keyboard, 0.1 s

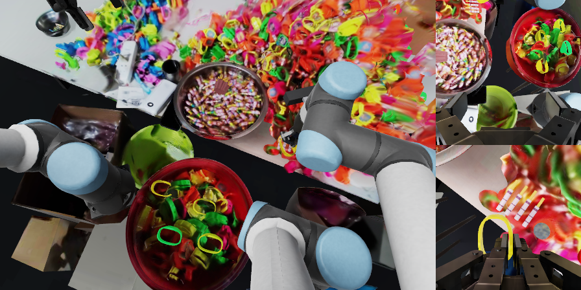R 224 634 316, 0 100 7, 97 -1 26, 6. L -217 316 428, 38 88 -30, -36 -16 -92, 85. Camera 766, 0 90 43, 100 0 0

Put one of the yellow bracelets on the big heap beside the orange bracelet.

R> d24 f5 s1 e6 x5
